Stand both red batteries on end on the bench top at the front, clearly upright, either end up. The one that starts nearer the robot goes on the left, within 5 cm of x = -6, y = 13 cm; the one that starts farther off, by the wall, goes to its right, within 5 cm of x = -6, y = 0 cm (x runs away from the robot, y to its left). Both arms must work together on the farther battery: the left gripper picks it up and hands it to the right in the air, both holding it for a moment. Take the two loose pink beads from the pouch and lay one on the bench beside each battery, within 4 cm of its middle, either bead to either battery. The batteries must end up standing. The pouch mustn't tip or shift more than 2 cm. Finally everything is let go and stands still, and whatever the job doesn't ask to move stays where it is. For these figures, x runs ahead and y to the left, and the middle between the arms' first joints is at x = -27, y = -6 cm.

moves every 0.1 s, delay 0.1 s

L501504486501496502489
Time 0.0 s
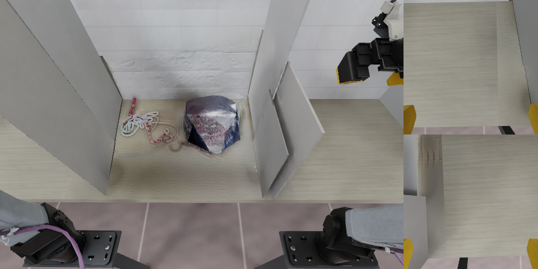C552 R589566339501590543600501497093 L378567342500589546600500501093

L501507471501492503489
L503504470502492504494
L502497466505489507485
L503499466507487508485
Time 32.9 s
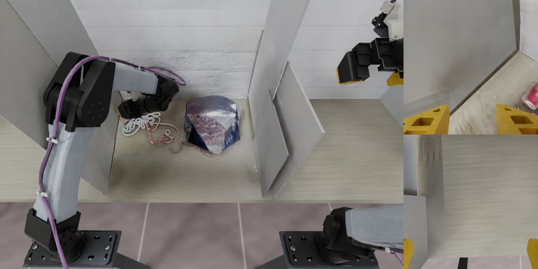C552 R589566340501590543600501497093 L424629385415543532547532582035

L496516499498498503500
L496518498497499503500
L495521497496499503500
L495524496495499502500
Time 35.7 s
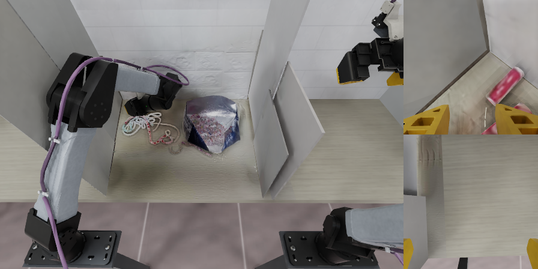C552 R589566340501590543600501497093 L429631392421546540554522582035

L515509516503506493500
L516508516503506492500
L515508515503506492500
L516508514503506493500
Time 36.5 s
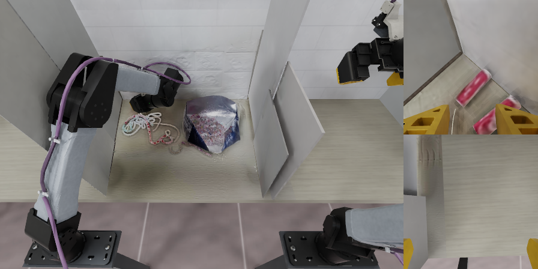C552 R589566340501590543600501497093 L434632398427549548561514578035

L508506504500503497500
L503502502501501501500
L499497500502500504500
L500489501504500503500
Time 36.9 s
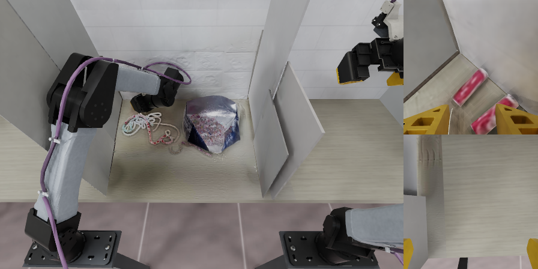C552 R589566340501590543600501497093 L434632399427549548561514578035

L502481502505500502500
L503474503507500501500
L505466504509500500500
L507467503508501500500
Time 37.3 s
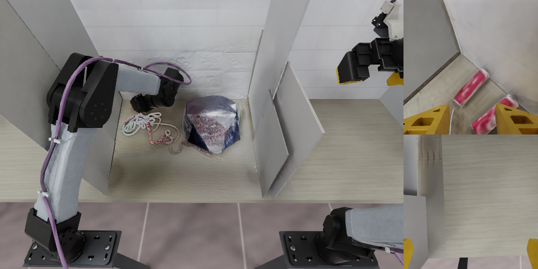C552 R589566340501590543600501497093 L434631399427549548561515578035

L508472500506501501500
L509480498503502502500
L508486496501502503500
L506487495501501503500
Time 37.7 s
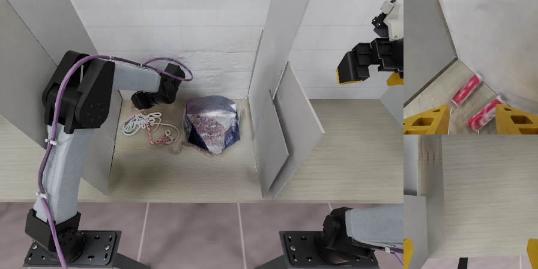C552 R589566340501590543600501497093 L436627399428548551563512577035

L504486497501501503500
L502486498502500503500
L501485500503500502500
L501485500504500502500
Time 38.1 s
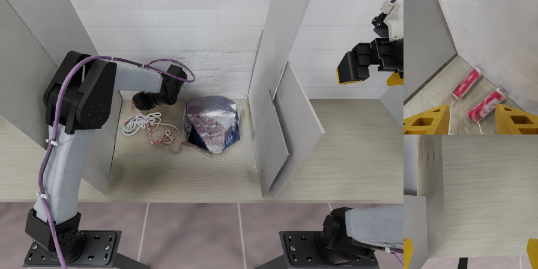C552 R589566340501590543600501497093 L437628398429548551564515576035

L501485501504500502500
L501485501504500502500
L501485501504500502500
L501485501504500502500
L501485501504500502500
L501486501504500501500
L500489501503499501500
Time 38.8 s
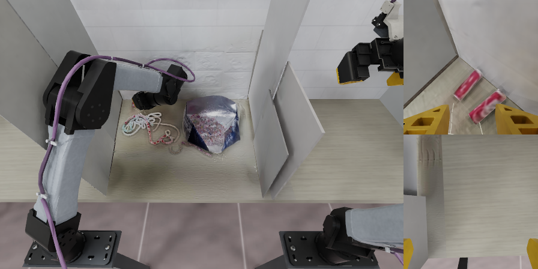C552 R589566340501590543600501497093 L438626398428547551564515576035

L500494500
L500498500
hold
hold
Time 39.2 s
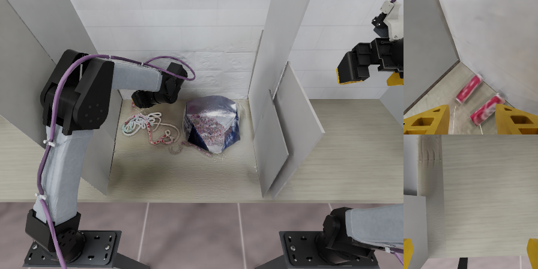C552 R589566340501590543600501497093 L438624398428546552563514576035

L497499501
L494500502
L493500502502498499500
L492501502
L489501501
L488501502501497499500
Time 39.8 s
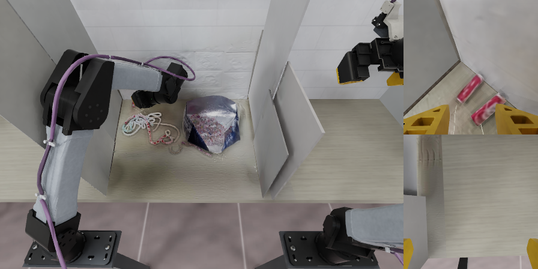C552 R589566340501590543600501497093 L437625397427546551563515576035

L486500503502497499500
L486499504503497499500
L487499504503497499500
L487499504503497498500
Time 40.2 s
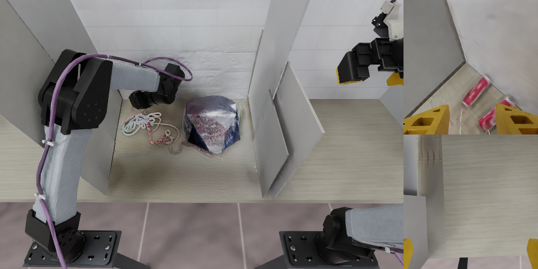C552 R589566340501590543600501497093 L434625397426546550562516577035

L487499504503497498500
L486500504504497498500
L486500504504497498500
L487500505504498498500
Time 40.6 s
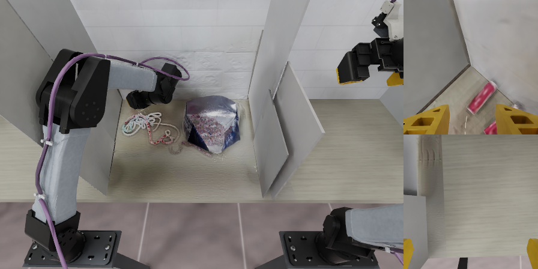C552 R589566340501590543600501497093 L432625397425546548560515579035

L491499505504498498500
L494498505503499498500
L496501504
L496504503502499499500
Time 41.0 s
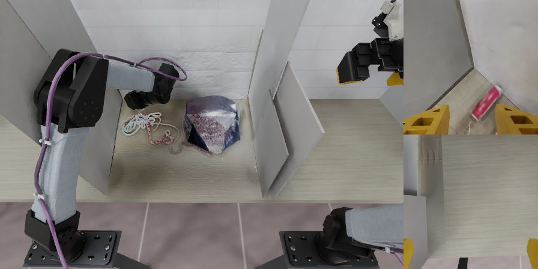C552 R589566340501590543600501497093 L430626397425545548559515579035

L496504503
L495507503500499499500
L495510502
L495510502
L495513502499499500500
L495516501
L495516501
L495519501498499500500
L495522500497499501500
L494522500497499501500
L494525500496499501500
L494528499496499501500
L494528499496499501500
L494531499495499502500
L494533498494499502500
L494533498495499502500
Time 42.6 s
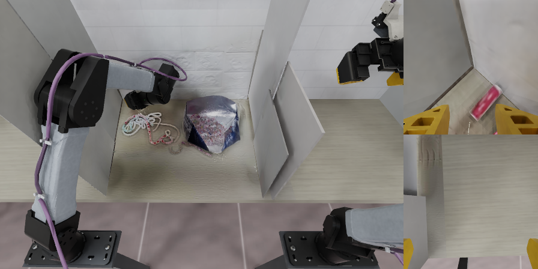C552 R589566340501590543600501497093 L430626397425546547559515579035

L494532498495499502500
L494531498495499502500
L494530498495499501500
L494531498495499502500
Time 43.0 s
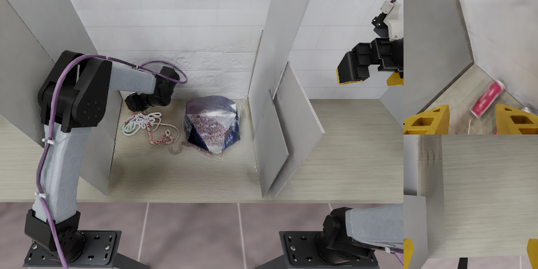C552 R589566340501590543600501497093 L430629397424546547559517579035

L494532498495499502500
L493531498495499502500
L493532498495499502500
L493531498495499502500
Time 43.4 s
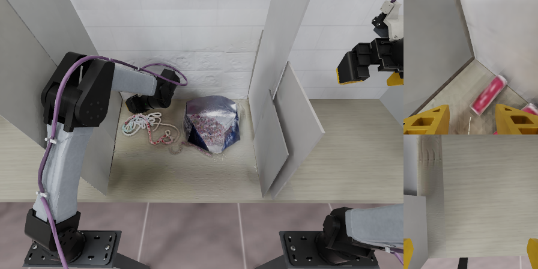C552 R589566340501590543600501497093 L430631396424546546559519579035

L494530498495499501500
L494530498495499501500
L494530498495500501500
L494530498495500501500
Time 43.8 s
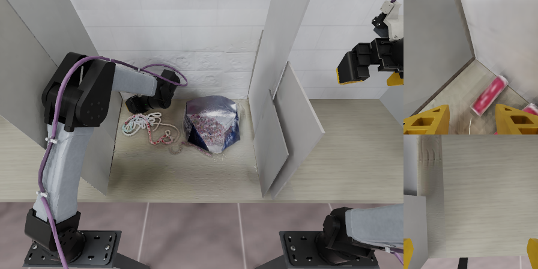C552 R589566340501590543600501497093 L429631396423545546558519579035

L494530498495500501500
L494531497495499501500
L494531497495499501500
L494530496494500500500
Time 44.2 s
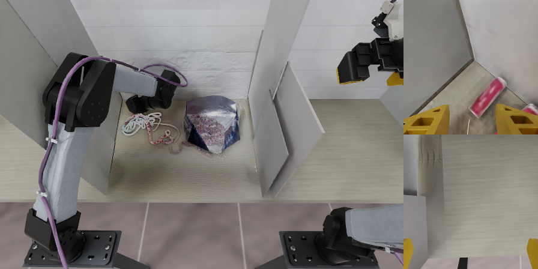C552 R589566340501590543600501497093 L429631397423544546558519579035

L500500500500500500500
L500500500
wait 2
L505510500497502494500
L511518501495504489500
L511517501495504489500
L510517500495504489500
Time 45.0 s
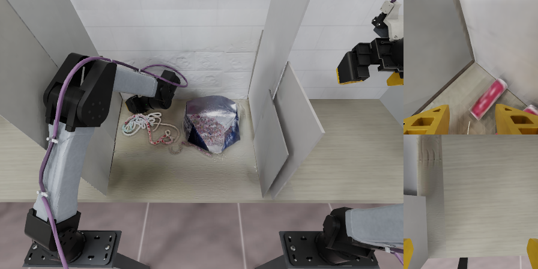C552 R589566340501590543600501497093 L429631397423543546558519579035

L510517498494503491500
L511517495493503492500
L511517492492503493500
L511518490491503494500
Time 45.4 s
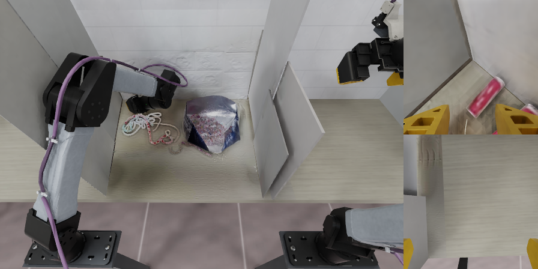C552 R589566340501590543600501497093 L430631397424545547559517579035

L514518488491504494500
L518518487491504494500
L520518485490504494500
L520518484490504494500
L514518486490503495500
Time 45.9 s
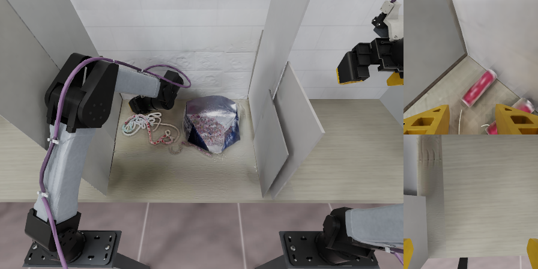C552 R589566340501590543600501497093 L433631397425545548560517578035

L509518487490502495500
L506518488490502495500
L506518489490502495500
L502510491493501500500
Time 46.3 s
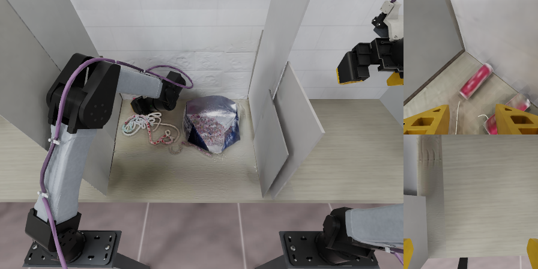C552 R589566340501590543600501497093 L435631396426545549561517578035

L498503492497499504500
L499496493498500503500
L501488495500500501500
L503481497503500499500
L504474498504500498500
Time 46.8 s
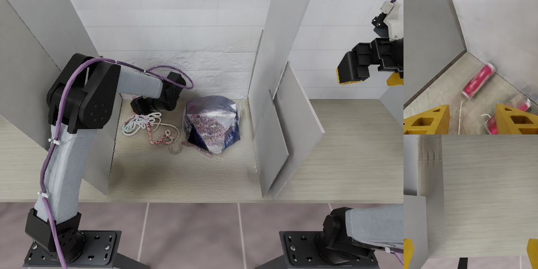C552 R589566340501590543600501497093 L434631395425545548561518577035

L507475498504501498500
L509480498504501499500
L510486497503502499500
L510491497
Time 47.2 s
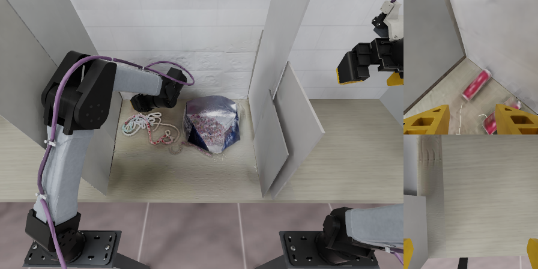C552 R589566340501590543600501497093 L436627396426544550562516577035

L508491497
L505491498
L503491498
L501490499
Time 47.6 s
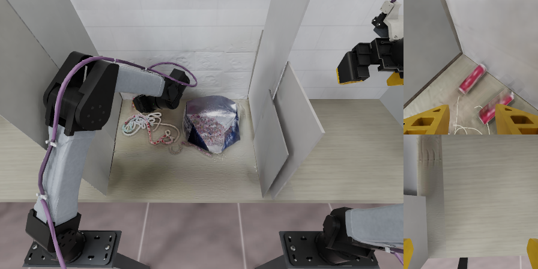C552 R589566340501590543600501497093 L438627395427544551563517576035

L501490499
L501490499
L502490500
L501490500
L501490500
L502490500503500499500
L502490500
L501490500503500499500
L501490500
L501490499
L501490500
L502490500
L502489500503499499500
L502489500503499499500
L502489501503500499500
L502489501503500499500
L502489501503500499500
L502489501503500499500
L502489501503499498500
L502489501503499498500
L502489501503500499500
L502489501503500499500
L502494505503503496500
L502500508502506494500
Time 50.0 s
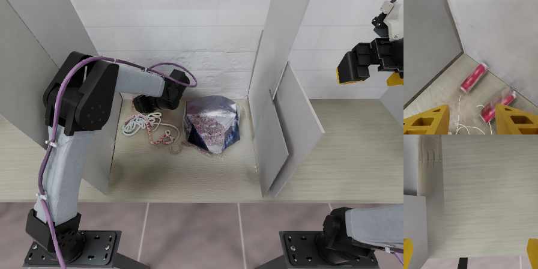C552 R589566340501590543600501497093 L438627394427544551563517575035

L502504511502509493500
L504506515502511491500
L503502516503509492500
L504499518504509492500
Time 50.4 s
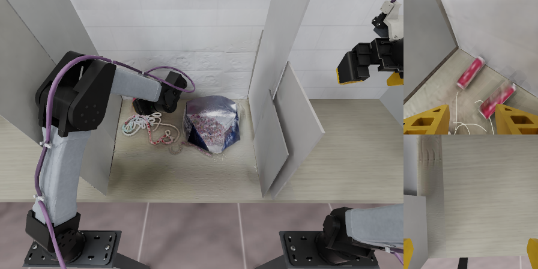C552 R589566340501590543600501497093 L438630394431547555569517571035

L506497518505510492500
L506496516505510492500
L505495517505511493505
L505493518506513493505
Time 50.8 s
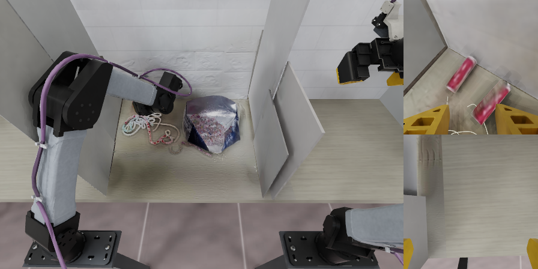C552 R589566340501590543600501497093 L438632397437549560574515565035

L505491518507513493505
L506489519508514494500
L507487518508511494500
L507486516507508494500
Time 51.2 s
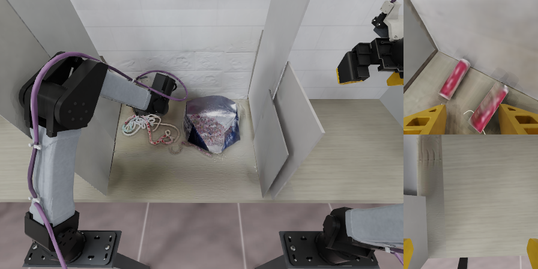C552 R589566340501590543600501497093 L438634398444550567581513558040

L507486513507505495500
L506487511506504495500
L505489509505503495500
L504490508505503495500
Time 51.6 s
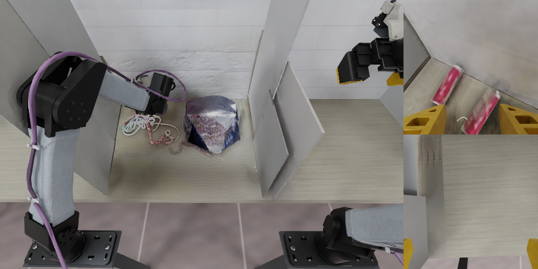C552 R589566340501590543600501497093 L438633400447549569583511555040

L504490508505502495500
L504490508505502495500
L504490508504502495500
L504490508504502495500
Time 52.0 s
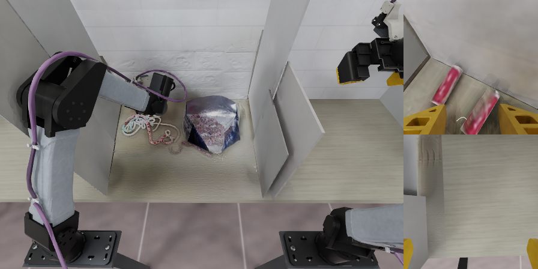C552 R589566340501590543600501497093 L438633400447549570583511555040

L504490508504502495500
L504490508505502495500
L504490508505502495500
L503490507504502496500
L502492507504502496500
L502493506503501497500
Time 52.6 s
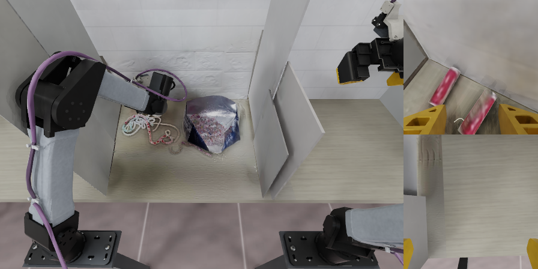C552 R589566340501590543600501497093 L439632401448549571583510554040

L502493506503501497500
L502493505503501497500
L502493506503501497500
L502493505503501497500
L502493505503501497500
L502493505503501497500
L502493505503501497500
L502493505503501497500
L502493505503501497500
L501495505503501498500
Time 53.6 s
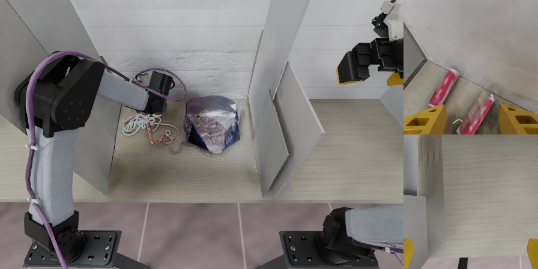C552 R589566340501590543600501497093 L439631401449549571584508554040

L501497503
L501499502
hold
hold
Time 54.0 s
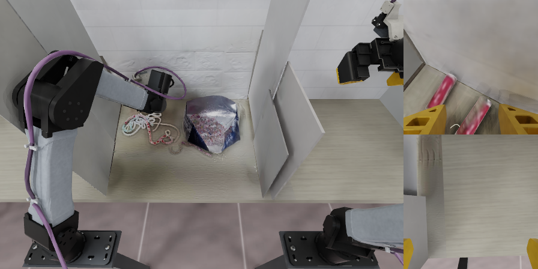C552 R589566340501590543600501497093 L439630402450548572584506554040

hold
L500500502
L499499503502500499500
L498500503
L498502503
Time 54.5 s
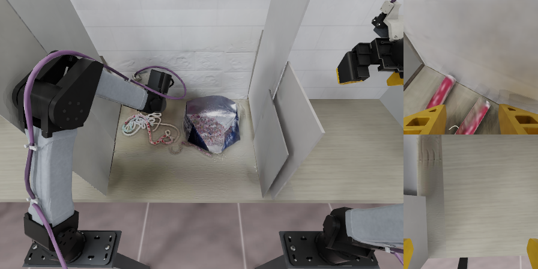C552 R589566340501590543600501497093 L439629403451547573584504554040

L498505502
L498507502501499500500
L498510501
L498514499498499501500
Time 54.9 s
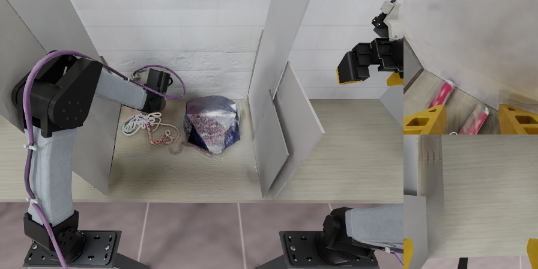C552 R589566340501590543600501497093 L439629404451546574584502554040

L498517498497500501500
L498520497496500502500
L497523497495500502500
L498526496495500502500
L498528495494500502500
L498530495494500503500
L497533494493500503500
L497535494492500503500
L497538493492500503500
